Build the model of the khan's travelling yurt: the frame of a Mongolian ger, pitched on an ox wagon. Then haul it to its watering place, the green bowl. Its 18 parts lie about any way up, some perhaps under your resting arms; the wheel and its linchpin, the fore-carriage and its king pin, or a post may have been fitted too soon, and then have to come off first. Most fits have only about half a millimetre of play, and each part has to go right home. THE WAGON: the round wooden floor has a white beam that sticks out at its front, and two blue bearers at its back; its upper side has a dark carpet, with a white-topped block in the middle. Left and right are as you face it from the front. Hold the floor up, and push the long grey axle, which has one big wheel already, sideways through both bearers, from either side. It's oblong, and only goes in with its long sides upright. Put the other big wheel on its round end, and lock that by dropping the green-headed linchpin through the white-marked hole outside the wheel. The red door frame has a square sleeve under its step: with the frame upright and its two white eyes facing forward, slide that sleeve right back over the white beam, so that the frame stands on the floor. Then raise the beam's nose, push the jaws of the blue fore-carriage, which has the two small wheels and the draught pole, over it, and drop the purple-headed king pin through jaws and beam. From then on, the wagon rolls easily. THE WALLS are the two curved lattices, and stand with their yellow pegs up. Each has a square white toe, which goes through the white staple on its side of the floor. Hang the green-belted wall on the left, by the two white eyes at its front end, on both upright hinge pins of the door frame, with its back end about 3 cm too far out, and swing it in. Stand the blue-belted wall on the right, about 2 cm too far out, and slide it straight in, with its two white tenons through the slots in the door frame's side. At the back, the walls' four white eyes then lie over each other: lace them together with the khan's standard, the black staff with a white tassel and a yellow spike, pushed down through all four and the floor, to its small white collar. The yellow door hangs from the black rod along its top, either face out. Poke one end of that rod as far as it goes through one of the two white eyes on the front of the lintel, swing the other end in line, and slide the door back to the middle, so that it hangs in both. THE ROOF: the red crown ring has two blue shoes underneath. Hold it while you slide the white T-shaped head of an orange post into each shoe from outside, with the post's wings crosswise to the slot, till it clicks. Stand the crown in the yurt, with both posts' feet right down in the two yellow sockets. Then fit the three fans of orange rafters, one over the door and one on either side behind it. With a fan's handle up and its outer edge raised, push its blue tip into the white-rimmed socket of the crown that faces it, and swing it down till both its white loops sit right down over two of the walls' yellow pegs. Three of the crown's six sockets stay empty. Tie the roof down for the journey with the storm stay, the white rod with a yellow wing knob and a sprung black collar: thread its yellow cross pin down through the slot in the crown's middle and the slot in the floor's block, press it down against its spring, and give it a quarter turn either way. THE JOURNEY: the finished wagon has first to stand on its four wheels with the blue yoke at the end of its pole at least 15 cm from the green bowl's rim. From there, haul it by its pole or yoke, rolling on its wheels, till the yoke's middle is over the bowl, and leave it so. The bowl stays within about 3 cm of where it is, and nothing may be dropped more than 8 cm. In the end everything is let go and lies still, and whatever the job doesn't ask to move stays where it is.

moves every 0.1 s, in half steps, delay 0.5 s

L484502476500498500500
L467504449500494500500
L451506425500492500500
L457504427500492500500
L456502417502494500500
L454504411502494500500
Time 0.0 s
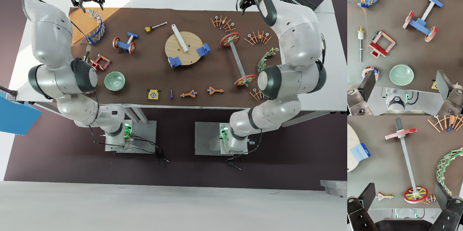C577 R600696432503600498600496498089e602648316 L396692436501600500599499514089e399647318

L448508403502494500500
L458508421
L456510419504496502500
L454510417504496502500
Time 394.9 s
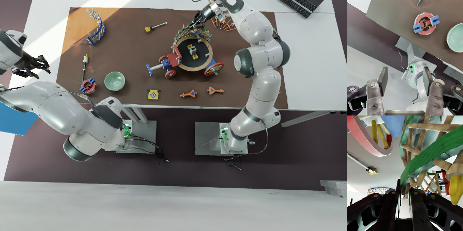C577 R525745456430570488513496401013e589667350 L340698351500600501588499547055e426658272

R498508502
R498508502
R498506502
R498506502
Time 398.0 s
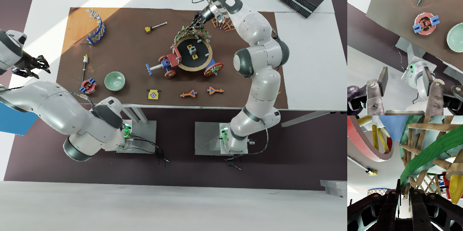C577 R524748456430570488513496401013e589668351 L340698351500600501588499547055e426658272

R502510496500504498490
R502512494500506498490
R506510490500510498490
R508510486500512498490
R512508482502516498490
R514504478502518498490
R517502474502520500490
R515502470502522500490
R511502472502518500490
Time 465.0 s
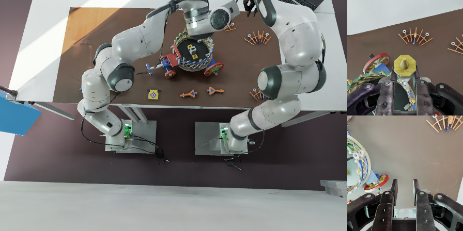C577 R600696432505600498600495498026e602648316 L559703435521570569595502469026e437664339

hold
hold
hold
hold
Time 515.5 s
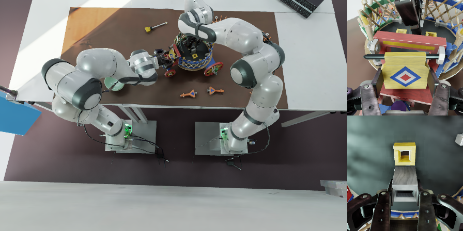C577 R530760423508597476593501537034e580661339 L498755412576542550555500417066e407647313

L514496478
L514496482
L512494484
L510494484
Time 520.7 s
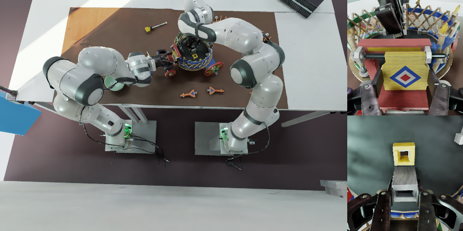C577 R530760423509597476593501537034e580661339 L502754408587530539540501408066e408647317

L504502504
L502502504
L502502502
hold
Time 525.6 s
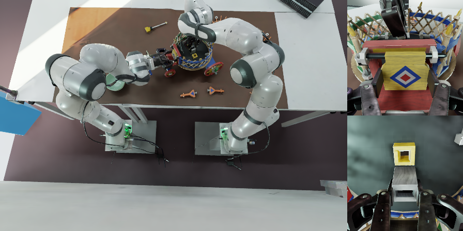C577 R530760424508597477593501537034e580661339 L502755412589524538539501408066e409648321

R502498494
R502498494
R502498494
R502498494
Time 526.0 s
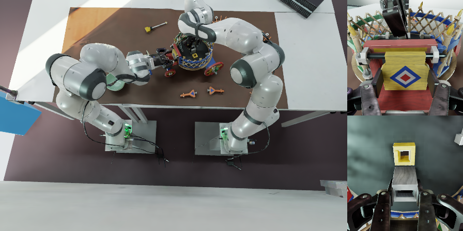C577 R530760424508597477593501537034e580661339 L502755412589524538539501408066e409648321

R502498494
R502498494
R502498494
R502498494 L498500500
R502498494 L500498496498498500490
R502498494 L500498496498498500514
R502498494 L500498496
R500500496 L500498496
L500500492498500502496
R494498512 L504510478498502502490
R492496514 L505514474498504502491
R494498512 L500514480
R494498512 L496512486
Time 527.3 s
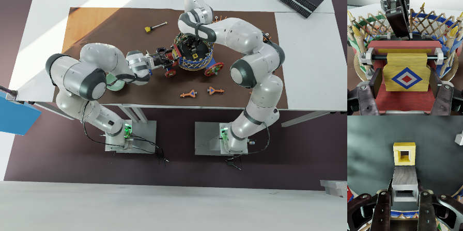C577 R531760422510596474592501538034e580661339 L501753415589523540541500409080e409648321

R494498512 L496512486
R494498510 L496512486
R496498506 L498512486
R498498504 L498512486
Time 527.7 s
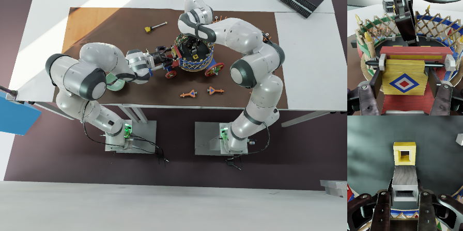C577 R531760422510596474592501538034e580661339 L502753415589524540541500409070e409648321

L498510486
L498508488
L500504492
L502500494
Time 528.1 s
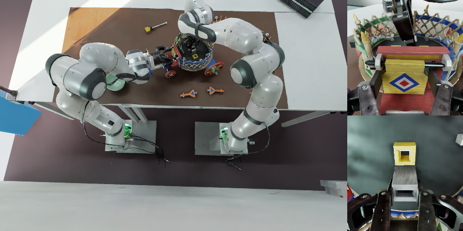C577 R531760423509597476592501538034e580661339 L502753415589524540541500409070e409648321

L504496496
L504496496
L502496498
hold
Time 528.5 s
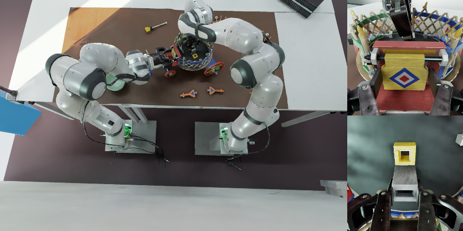C577 R530760423509597476592501538034e580661339 L501755413588525539541499409070e409648321

hold
hold
hold
hold
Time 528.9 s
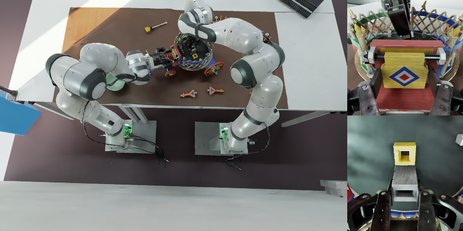C577 R531760423509597476593501538034e580661339 L501755413589525539540500408070e409648321

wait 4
L500500498
L502500496
L502500496
L500500496
L500500496502500502512
L498500496502500502512
L498500496502500502511
hold
R500500500500500498514 L476492490
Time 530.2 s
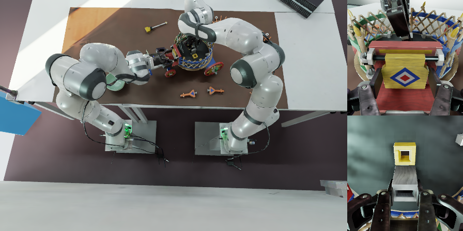C577 R530760423509597476593501537034e580661339 L501755413589525538540500408070e409648321

L454484481
R500498500500500498514 L429476471
R500500498498500498508 L411468462
R502516496 L423466466
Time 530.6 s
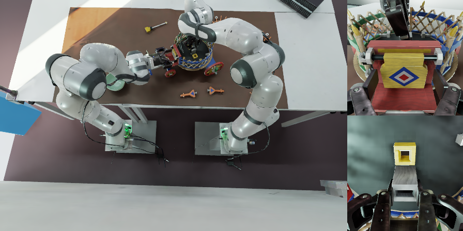C577 R530760423509597476593501537034e580661338 L501755412589525538539500408081e409648321

R502530498 L449470473496498494500
R502534500 L474476483496498494500
R498506508 L492484492496500494500
R496472516 L498490498494500496500
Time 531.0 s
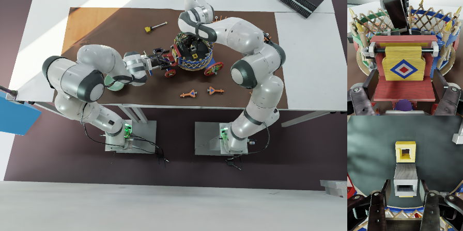C577 R530755423508597477593501537047e581660338 L493754409588526538539503408081e406647316

R491434526 L500492502494500496500
R489412530 L498494502494500496500
R489414530 L498494502
R491428528 L498494504
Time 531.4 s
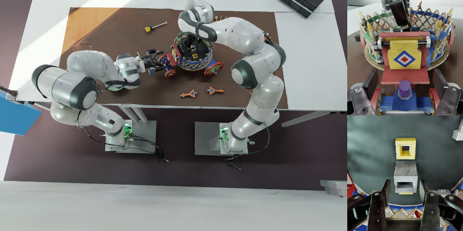C577 R531758422509596475593501537047e581660338 L488752407588525539540504408081e402646310

R491444526 L500496502
R494458524 L502496500
R494466522 L502496500
R494472520
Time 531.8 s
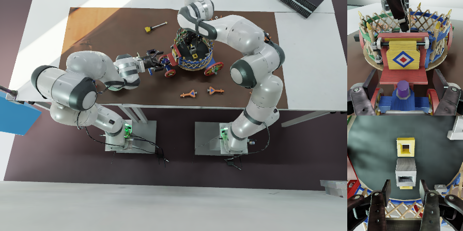C577 R530748424509596475593501537047e580661339 L488751407589525539539501408081e402646310

R496476520
R496476518
R496476518 Le510500494
R496476516 Le510500496
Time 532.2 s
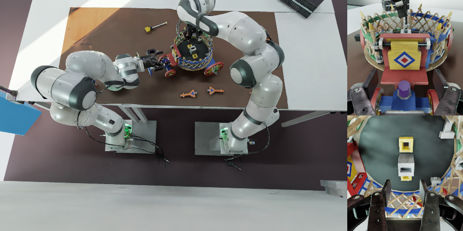C577 R529741426509596475593501537047e580661339 L488751407589525539540500408081e401646310

R498480516
R498486514
R498490512
R500494510
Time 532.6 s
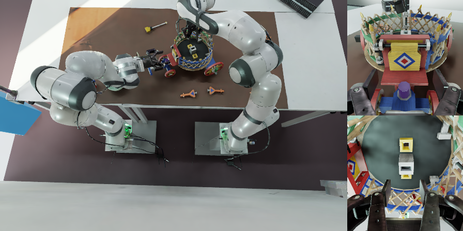C577 R529738427509596475593501537047e579662340 L488750407589524538540500408081e402646309

R500494510
R500496510
R500496508
R500498504
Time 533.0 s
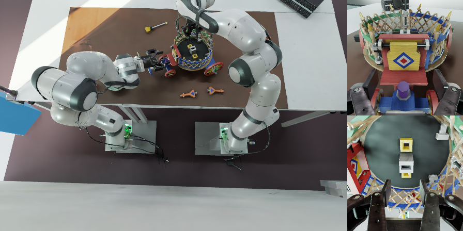C577 R528736428509596475593501537047e579663341 L488751407589525538539501408081e402646309

hold
hold
hold
hold
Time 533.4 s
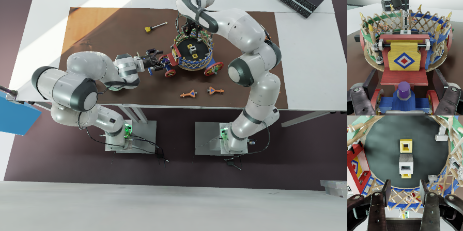C577 R528736429509596475593501537047e579663342 L488751407589525538539501408081e403646309

R520476500504502500500 L484494498494498508500
R538452501504504500500 L466488495488496518500
R556428501506506500500 L448480495483496526500
R566414497508508500500 L440470495481496530495
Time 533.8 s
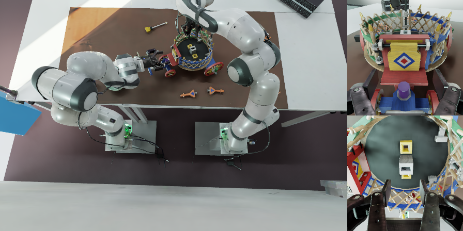C577 R528736429509596475593501537047e579664342 L488751407589525538539500408081e402646308

R570408493508508500500 L436466495483494530495
R572410491508508500500 L436468493483494530495
R574416491508508500500 L436476491483494530500
R576422494508510500500 L434482489481494530500
R578426496508510500500 L434486489481494530500
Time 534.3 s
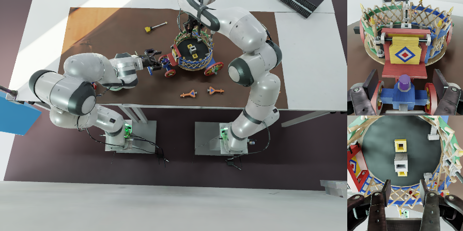C577 R533729431509597477594500534047e580662341 L483750406586536536540496408081e400646303

R582430496508510498500 L432486489481494530495
R584434496508510498500 L432488489483494530495
R584436496508510498500 L434488491483494528495
R588440496508510498500 L436488489483494528500
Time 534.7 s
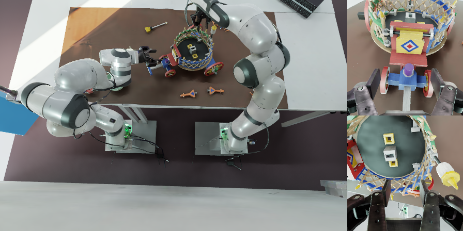C577 R542716431507598480596499529047e584658337 L475745405579552532542493409076e396647292

R592442496510510498500 L438488485481496526500
R594446496510510498500 L440488487481496526500
R598454494510510498500 L442484491481496526494
R600462492510510498500 L446482495481498528494
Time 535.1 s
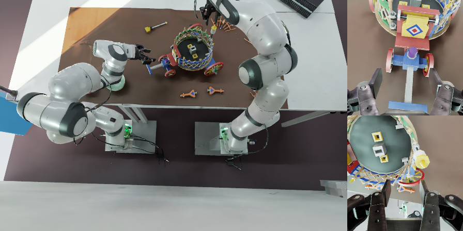C577 R554705431506598483598498521047e589655333 L464743405568569527546490412071e395649284

R602470490510508498500 L448480497481498526495
R604484488510508500500 L450482499481498526500
R606494486510508500500 L448484501481498526500
R606502488512508500500 L450486501481498526500
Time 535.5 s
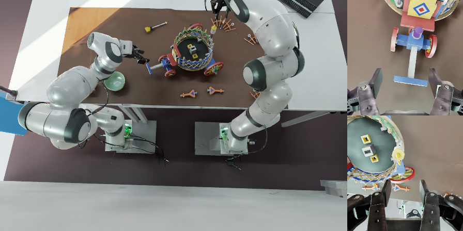C577 R565698432505599487599497514047e592653330 L455744402558579521549487414070e397650279

R606512488512508498500 L450486503481498528494
R604520488512508498500 L450488503479500528494
R602526488512506498500 L452490505479500526495
R572524485510502500500 L444496507475500530500
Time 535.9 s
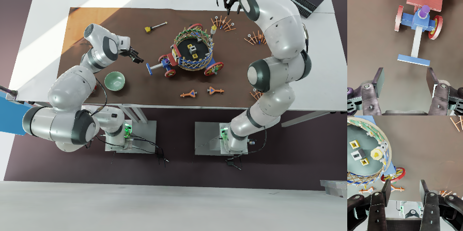C577 R581693433504599491600496504047e596651326 L444743400543589513553486417065e401651277

R544518483508498500500 L436502511471498533500
R520512482506494500500 L428506511469498537500
R508508484506492500500 L428508515467498537500
R506506488506492498500 L428512515465498537500
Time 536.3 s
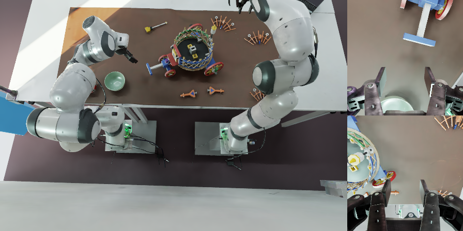C577 R596694434505600495600495496047e599650322 L435742397529596504557486419059e405651279

R506506488506492498500 L428516515465498537500
R506508484502492498500 L428520515465500537500
R504512484 L428522515465500537500
R502516488 L430526515465498537500
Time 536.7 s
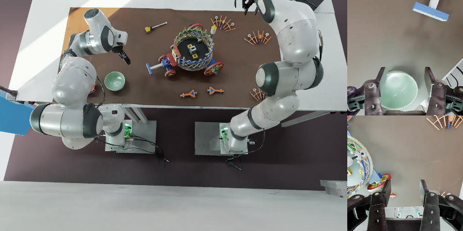C577 R599695434504600496600496494047e601649319 L422743395509599490563487423060e407649285

R502516496 L430528515465498537500
R504512502 L430534517465498535500
R504506504 L430538517465498535500
R502500504 L430544517465498535500
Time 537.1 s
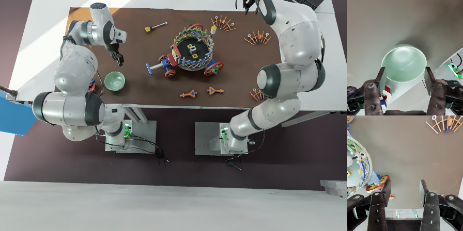C577 R600694433505600499600495497047e601648317 L410746393490597476567488427060e408648294

R500496506 L430548517465498535500
R500496506 L432552517463498535500
R498496506 L434556517463498535500
R500496506 L460546519474498523500
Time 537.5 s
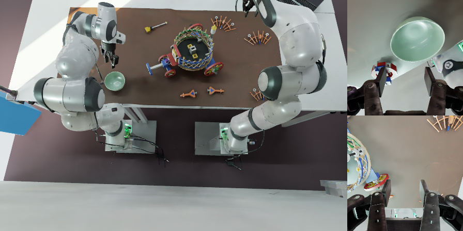C577 R600696431505600498600495498047e602648316 L396750391471587460572492431060e407647307

R500496506 L462550517476498520500
R500496506 L462546513480500518500
R500498506 L460542509480500518500
R500500504 L466542505484500514500
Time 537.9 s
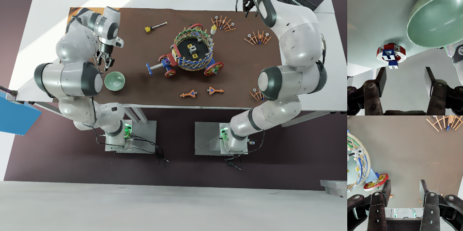C577 R600696431505600498600495498047e602648316 L383755389455571446575497434060e403648321

L474540503488500508500
L480538504490502504500
L484532504492502502500
L488528504492502502500
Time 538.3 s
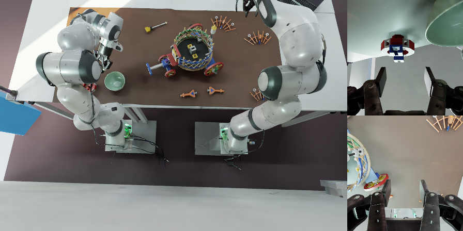C577 R600696432505600498600495498047e602648316 L375760388448559438576499435060e400651333

L490528502494502502500
R500498496 L492528500494502502500
R500498496 L492530500494502502500
L490530498494504502500
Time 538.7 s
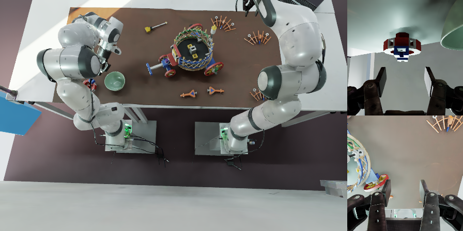C577 R600696432505600498600495498047e601648316 L370764387446554435577500436060e398653338

L494528498494504500500
L498526500494504498500
L502524504496504498500
L504522506496504498500
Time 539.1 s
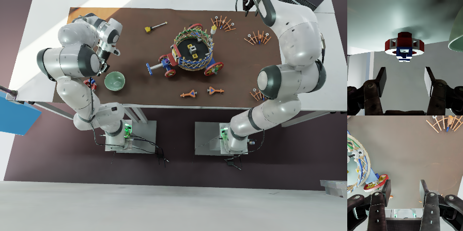C577 R600696432505600498600495498047e601648317 L368765386446552434578501437060e397654339

L504522506496504498500
L504522506496504498500
L504520506
L504516508
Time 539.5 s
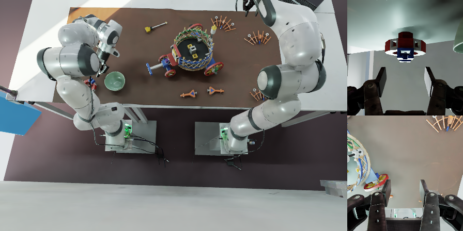C577 R600696432505600498600495498047e601648317 L367766385445551433578501437060e397654340

L506510510
L504504510
L502498510
L500496508
L500496506
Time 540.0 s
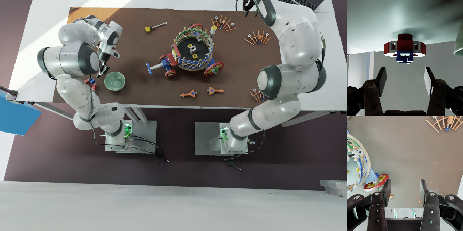C577 R600696432505600498600495498047e601648317 L367768385445549433577499436060e397655342

hold
hold
hold
hold
